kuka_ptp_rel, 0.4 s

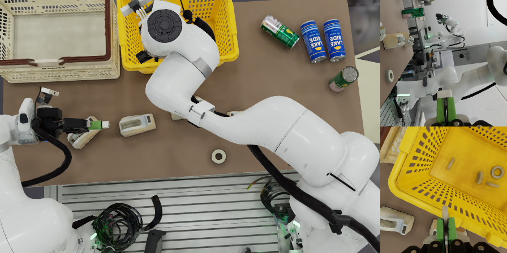R joints 33 17 13 -82 -8 112 17, 522 74 287, 21 12 -97, 52 -85 1, 7. L joints -109 16 132 -155 -76 66 62, 335 260 213, 0 -100 0, 0 0 100, 3. Camera 112 1 1420, 17 0 -99, -6 -100 -1

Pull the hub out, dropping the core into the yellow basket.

R: PTP_REL {A1 -6.40, A2 3.01, A3 -0.16, A4 -0.34, A5 5.04, A6 8.86, A7 -19.94}
R: GRIP(0.4)
L: PTP_REL {A1 0.12, A2 0.00, A3 0.00, A4 0.02, A5 0.18, A6 0.01, A7 0.09}
L: GRIP(0.0)
